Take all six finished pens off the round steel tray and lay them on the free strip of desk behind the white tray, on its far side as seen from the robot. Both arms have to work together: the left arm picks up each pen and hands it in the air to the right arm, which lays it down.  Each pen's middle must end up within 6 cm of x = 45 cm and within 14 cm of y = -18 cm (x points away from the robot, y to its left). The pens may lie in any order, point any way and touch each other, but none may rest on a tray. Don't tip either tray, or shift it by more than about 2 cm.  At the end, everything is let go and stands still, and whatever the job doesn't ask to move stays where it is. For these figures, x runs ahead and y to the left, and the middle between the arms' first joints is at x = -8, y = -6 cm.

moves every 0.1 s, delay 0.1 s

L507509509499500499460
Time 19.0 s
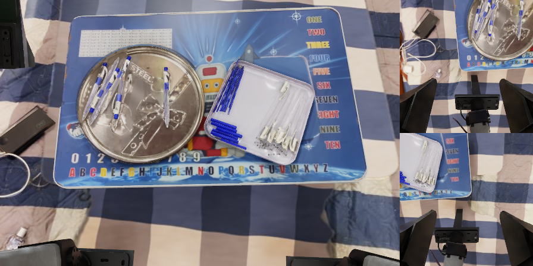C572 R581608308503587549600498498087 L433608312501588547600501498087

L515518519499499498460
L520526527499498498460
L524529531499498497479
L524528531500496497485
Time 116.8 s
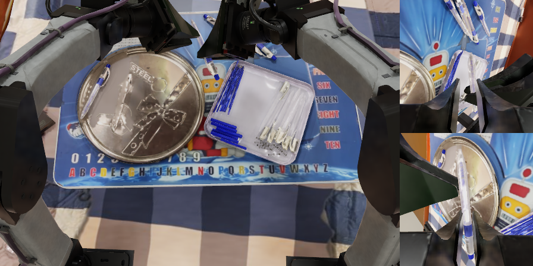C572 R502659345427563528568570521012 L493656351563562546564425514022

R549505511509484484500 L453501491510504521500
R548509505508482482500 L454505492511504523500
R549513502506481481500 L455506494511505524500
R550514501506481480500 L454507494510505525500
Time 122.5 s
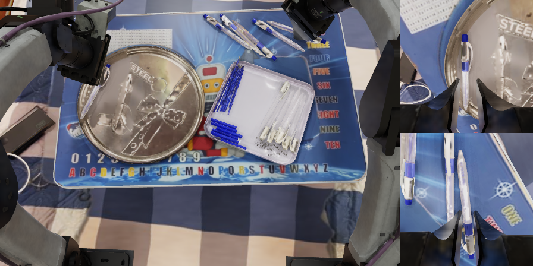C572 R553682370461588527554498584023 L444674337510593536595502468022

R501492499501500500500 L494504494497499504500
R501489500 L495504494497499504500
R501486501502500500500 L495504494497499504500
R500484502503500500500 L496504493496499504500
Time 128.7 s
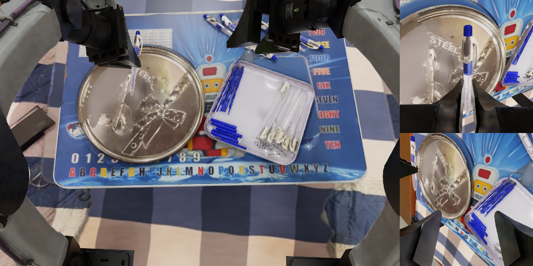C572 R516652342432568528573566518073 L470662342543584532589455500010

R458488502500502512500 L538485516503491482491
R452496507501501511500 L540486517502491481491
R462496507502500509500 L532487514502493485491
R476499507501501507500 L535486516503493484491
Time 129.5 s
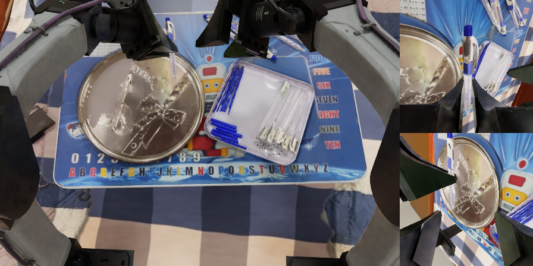C572 R504652342428563529568572514073 L488660347556572541574435513010

R494498503501500503500 L523487513503495488491
R494498503501500503500 L523488512503496489491
R494498503502499503500 L523489510503497490491
R494498503502499503500 L521490509503498491491
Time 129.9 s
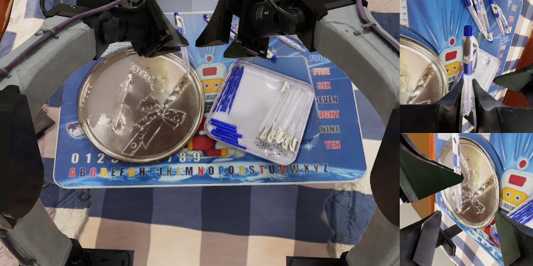C572 R504652342428563529568572514073 L492659350559568545569429517010

R494498503502499503500 L518490509503498491491
R494498503502499503500 L517490509503498492491
R494498503502499503500 L517490508503498492491
R494498503502499503500 L516490507503499492491
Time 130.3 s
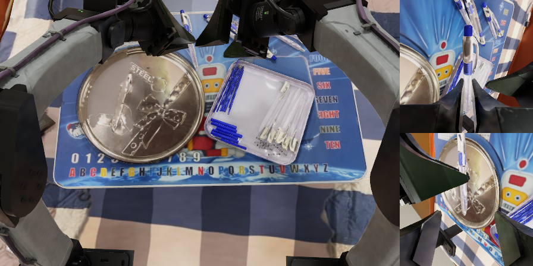C572 R503651343427562529568572514073 L496659351560565547565426519010

R495499502 L513491506503500494491
R496500501 L511491506503500495491
R497500499 L509492505503501496491
R497499499 L509491504503501496491
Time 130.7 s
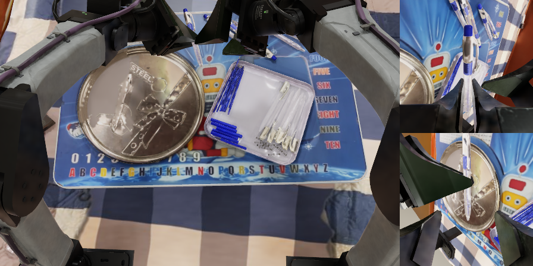C572 R503651344427561531567573515073 L497658352561563548563425520010

R497499498 L508492504503501496491
R497499498 L508492504503501497491
R497499498 L508492504503502497491
R497499498 L508492503503502497491
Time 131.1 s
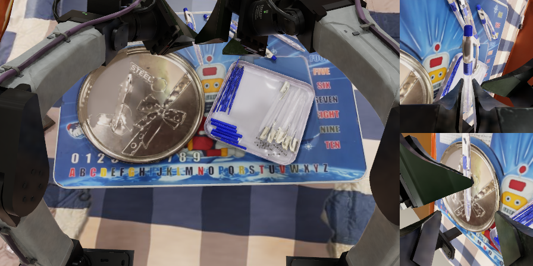C572 R503651344427561531567573515073 L497658352561563548562424520010

R497499498 L508492503503502497491
R497499498 L508492503503502497491
R498499498 L508492503503502497491
R498499499 L508492503503502497491
L507492504503501497491
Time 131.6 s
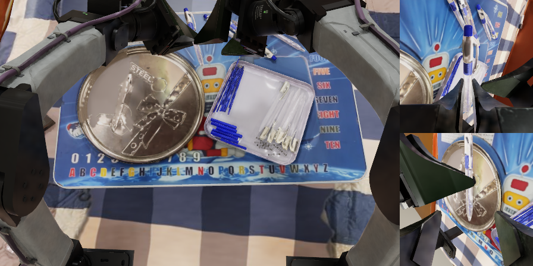C572 R503651343426560530566574515073 L498658352562562548562424519010

L505493504503501498491
L503494503
L502496503
L501496503
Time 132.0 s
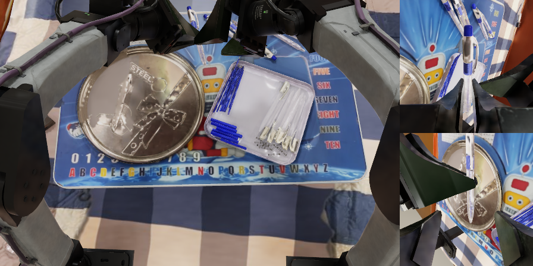C572 R503651343426560530566574515073 L499657352563561548561423518010

L501496502
L501496502
L501496502
L501496502
L501497502
L501497502
L501497502
L501497502
L501497502
R496505500500500500495 L501497502
R493509499500500500495 L501497501
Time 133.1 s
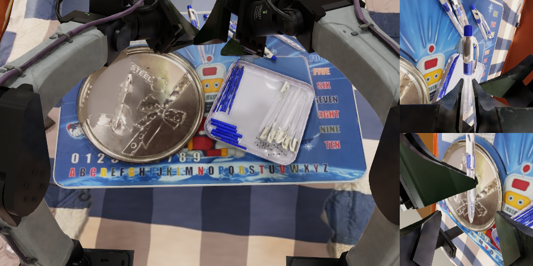C572 R502651343426560530566574515072 L499657352563561548561423517010

R491511499500500500490 L501497502
R492512498499501499490 L501497502
R494512499499502499490 L501497502
R496511500500502499490 L500497502
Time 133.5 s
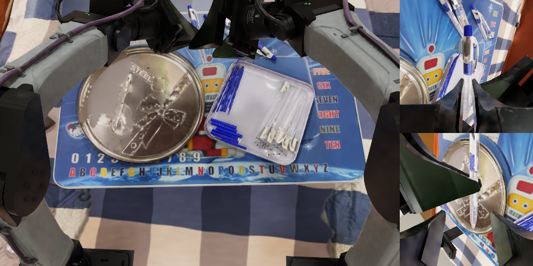C572 R498653342425559528565574516059 L499657352563561548561423517010

R497511501500502499490 L500497502
R498512502500502498490 L500497502
R499511502500503498490 L500497502
R500509502500503498490 L500497502
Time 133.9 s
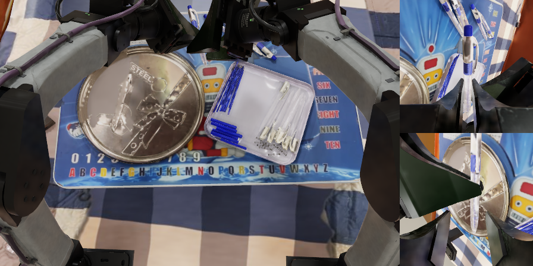C572 R496655342424559528564575516044 L499657352563561548561423517010

R502507502500503498490 L500498502
R503505504501503497490 L500497502
R504506503501503497490 L500498502
R504506503500503497490 L500498502
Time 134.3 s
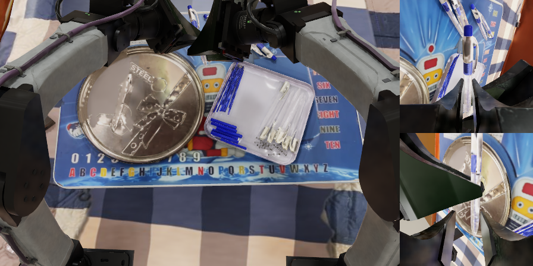C572 R496656342424559528564575516032 L499657352563561548561423517010

R504505503500503497490 L500498502
R503504502500502498490 L500498502
R503502502500502499490 L500498501
R502501501500501499490 L500498501
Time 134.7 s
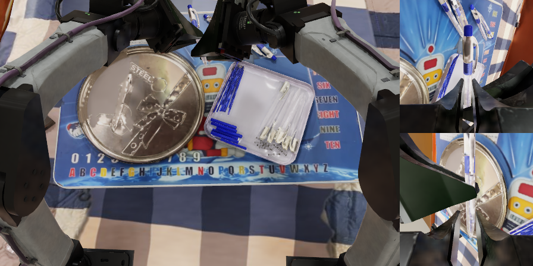C572 R497657342426560529566574515017 L499657353563560549561423517010

R501501500500501499491
R501500500500500500493
R500499499500500500494
R500499499500500500495
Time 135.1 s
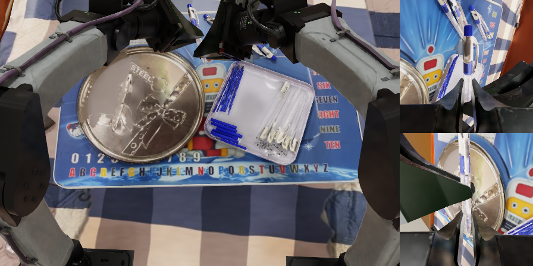C572 R497657343426561529566574515011 L499657353563560549561422517010

R500499499500500500495 L501499500500500499531
R500499499501500500505 L501499500500500499531
L501499500500500500525
hold
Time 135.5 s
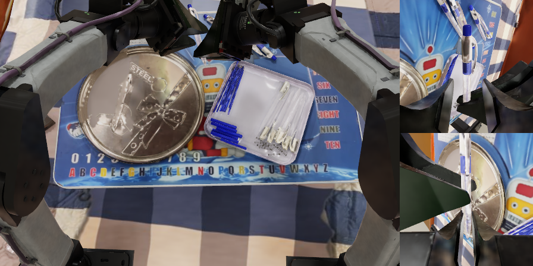C572 R497657343426561529566574515011 L499656353564560549560422517040

hold
hold
hold
R515499503502498498500 L492496495500500502500
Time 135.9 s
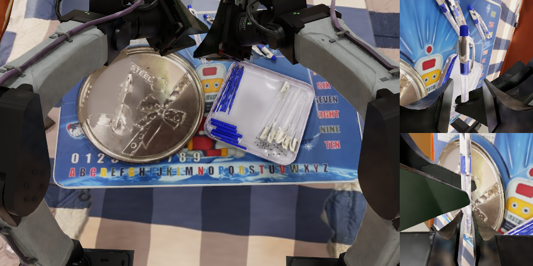C572 R497658342426561529566574515011 L499656353564560549560422516040

R530499507504496495500 L485490490500500504500
R536500508504494494500 L481487487500500505500
R545500510506491491500 L477484482500502509500
R548500511507488488500 L472479482501502513500
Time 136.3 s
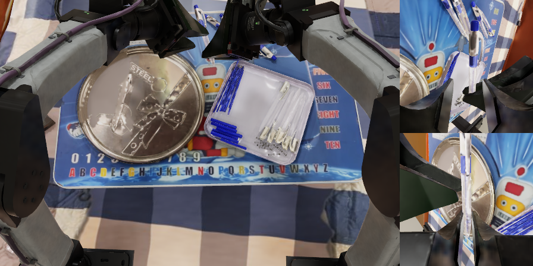C572 R504658345427562530568570521011 L498656350563562546563424517040

R539504505505488489500 L473481485502502513500
R540508501504486487500 L471482486502501515500
R543511498504485486500 L469486484502501517500
R538508499503487487500 L470488485501501516500
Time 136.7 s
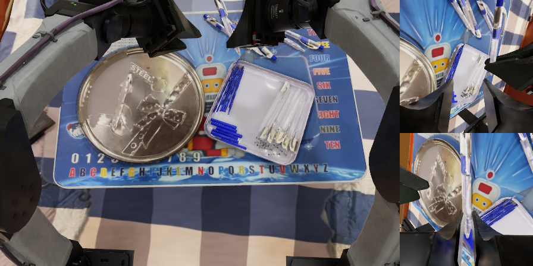C572 R515658349431567528572559535011 L494652347558568545571431514040

R543508500504486487500 L468487484501501517500
R547508501505486485500 L466486484501501518500
R542508500503488486500 L468488484501501516500
R546509499503488485500 L467487483501501517500
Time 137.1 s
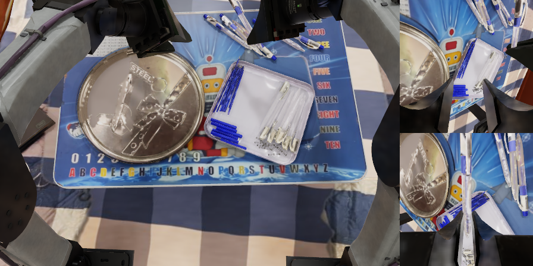C572 R526659352435571526572548549011 L489651345550575543580440511040

R549510500504487483500 L465488481501501518500
R544510499503488485500 L468488483501501516500
R548510499503488484500 L466487482501501517500
R551511499503487482500 L465486482501501518500
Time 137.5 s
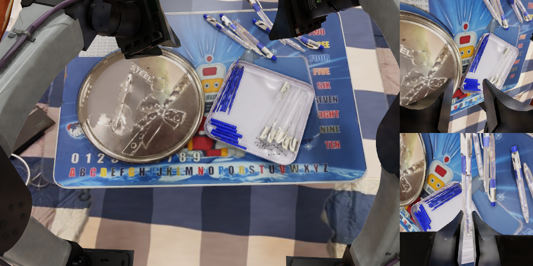C572 R537660355440575526571535561011 L484649342542580542586450508040

R545509498502489484500 L467488483501501516500
R548509498503488484500 L466487481501501517500
R551510497503487483500 L464487480501502519500
R545509497502489485500 L467487482501501517500
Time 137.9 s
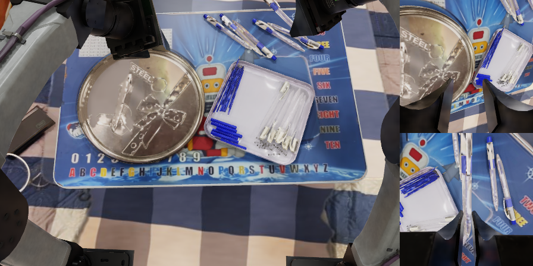C572 R548661358447580527567521572011 L478648339532585542592462506040

R548509498502488484500 L466486481501501518500
R551510498503487483500 L465486479500502518500
R545509498502488484500 L468487480500502517500
R543518497500491487500 L468486480500502517500
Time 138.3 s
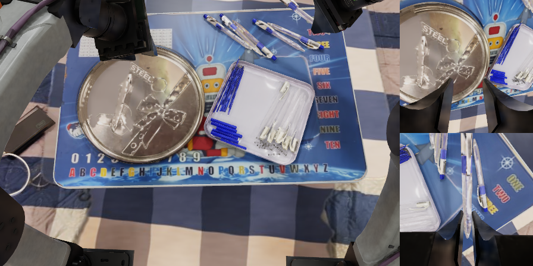C572 R560663362454584529560506580011 L473646336523588541596474503040

R541526499498493489500 L467486479500502517500
R538531500498494490500 L468486479500502517500
R529533500497496492500 L471486479500502516500
R520528500498497494500 L474487481500501514500
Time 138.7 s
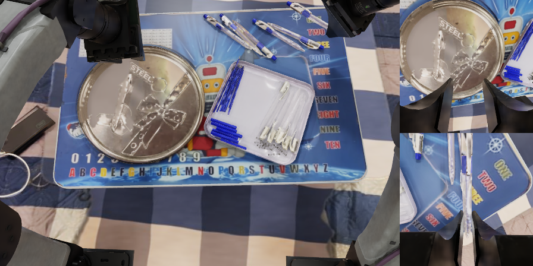C572 R568670362458587526556502583011 L467645333514590541599485501040

R512525500499498495500 L475488483500501512500
R510525498498499496500 L478488484500501511500
R509525496496500496500 L480488484500501510500
R509522497496500496500 L481488485500500509500
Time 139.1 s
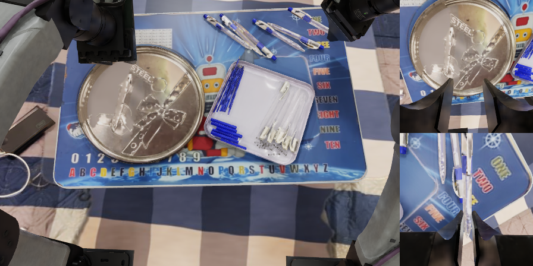C572 R568675364458587527554500584011 L464645332508591541600491500040

R508521496496500496500 L482488485501500508500
R508521495496500497500 L483488485501500508500
R508521494496500497500 L484489485500500508500
R508521494495501497500 L484491485500500508500
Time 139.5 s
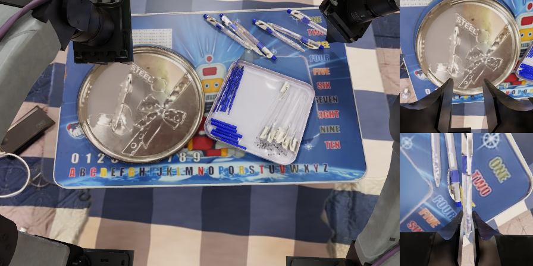C572 R569678365459587528554499584011 L463643332506591542600494499040

R508518493495501497500 L485493485499500507500
R508515493495501497500 L486492485499500507500
R509513492495501497500 L487492485499500506500
R509512492495501497500 L488492485499500506500
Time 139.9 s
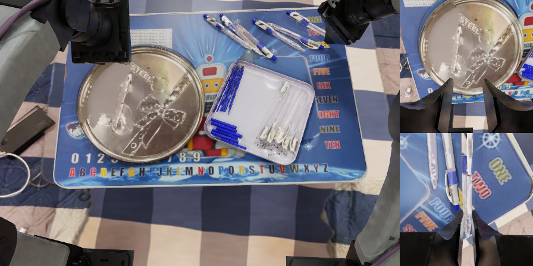C572 R569679365459586528554499584011 L462643332504591542600496500040

R509512491495501497500 L488492485499501505500
R508512491495501497500 L488492486499501505500
R508512491495501497500 L489492486499500505500
R508511491495501497500 L489492486499500505500
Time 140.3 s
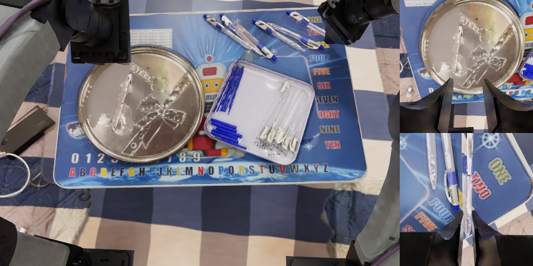C572 R569680365459586528554499584011 L462643331504591542600496499040

R509511491495501497500 L489492486499500505500
R509511491495501497500 L489492486499500505500
R509511491495501497500 L489492486499500505500
R508510491495501497500 L489492486499500505500
R508510491495501497500 L490493488500500504500
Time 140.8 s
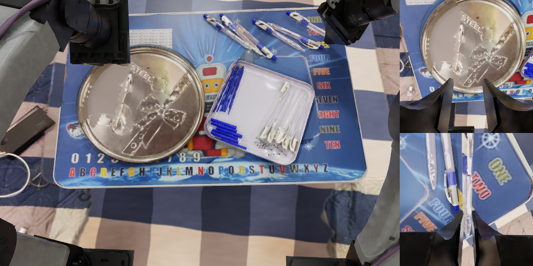C572 R569680366459586529554498584011 L461642330502591541600498499040

R508510491495501497500 L493496491500500503500
R509510491495501497500 L495501495
R509510491495501497500 L497505496
R507510491495500498500 L498506497497500501500
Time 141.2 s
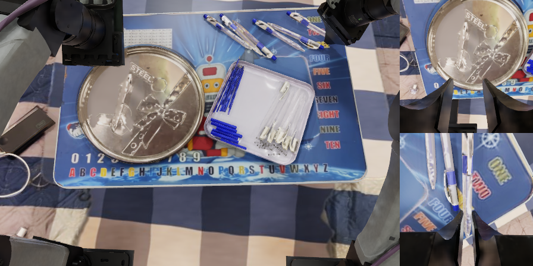C572 R569680366459587529555498584011 L460640329501590543600499499040

R505509491495500498500 L498506497
R505509491495500498500 L498506498
R505509491495500498500 L498506499
R505509491495500498500 L498506499
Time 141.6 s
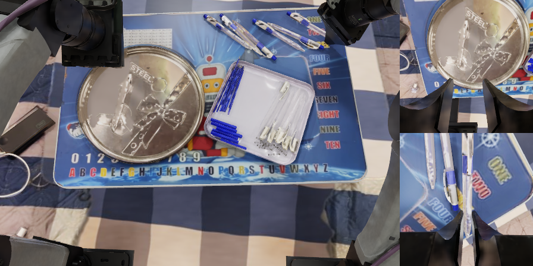C572 R569680366459587529555498584011 L460640328501591542600500499040

R505509491495500498500 L498505499
R504508492496500498500 L498506499
R503506493496500499500 L498506499
R503505493496500499500 L498506499
